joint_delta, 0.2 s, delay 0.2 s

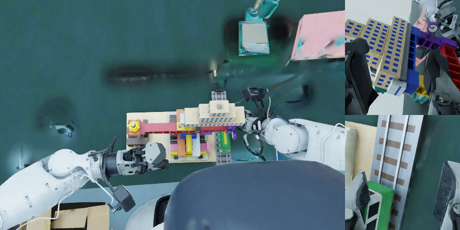R joints -9 -35 -35 -96 29 5 -3, 415 -178 43, 48 50 -72, 16 -86 -49, 59. L joints 39 -24 -1 -109 103 24 48, 261 68 289, 1 -100 9, -37 -9 -93, 43. Camera 170 52 1050, 26 -2 -97, -7 -100 0

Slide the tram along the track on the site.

R493529484449482517476501 L500500500500500500500501
